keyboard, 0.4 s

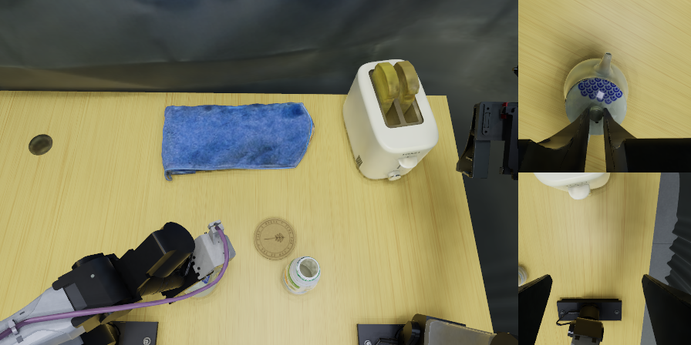R 354 498 216, 0 88 47, 100 1 -2, 87. L -130 725 78, 46 86 22, 45 -1 -89, 13. Camera 818, 0 93 37, 100 0 0

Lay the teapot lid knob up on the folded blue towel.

L> d18 r50 w34 q3 x13
